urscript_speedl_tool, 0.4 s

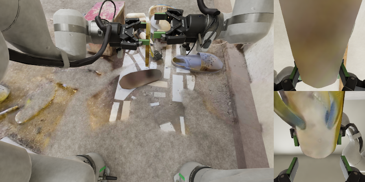R 47 326 425, -100 0 9, -9 2 -100, 90. L 35 365 428, 100 0 -8, 8 -2 100, 84. Camera 700, -4 90 44, 100 4 0

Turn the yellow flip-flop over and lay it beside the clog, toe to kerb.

speedl(in_tool([0.014, 0.002, 0.024, 0.00, 0.00, 0.00]), a=5) # right
rq_move(0) # right
speedl(in_tool([0.000, 0.000, 0.000, 0.00, 0.00, 0.00]), a=5) # left
rq_move(132) # left
